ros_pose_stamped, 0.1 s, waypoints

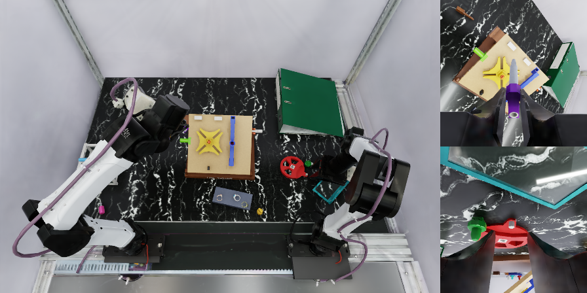R 258 -335 39, 6 17 -98, -96 27 -1, 40. L 274 144 349, 82 10 -56, 47 -68 57, 17. Camera -178 10 968, 51 1 -86, 0 -100 -1
right_pose: {position: {x: 0.2579, y: -0.3346, z: 0.0390}, orientation: {x: -0.603, y: 0.793, z: 0.049, w: 0.073}}
right_gripper: {position: 0.0401}
left_pose: {position: {x: 0.2745, y: 0.1441, z: 0.3488}, orientation: {x: 0.800, y: 0.375, z: 0.445, w: 0.148}}
left_gripper: {position: 0.0175}

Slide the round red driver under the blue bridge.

right_pose: {position: {x: 0.2601, y: -0.3256, z: 0.0251}, orientation: {x: -0.610, y: 0.787, z: 0.053, w: 0.073}}
right_gripper: {position: 0.0403}
left_pose: {position: {x: 0.2747, y: 0.1442, z: 0.3487}, orientation: {x: 0.799, y: 0.372, z: 0.448, w: 0.147}}
left_gripper: {position: 0.0000}
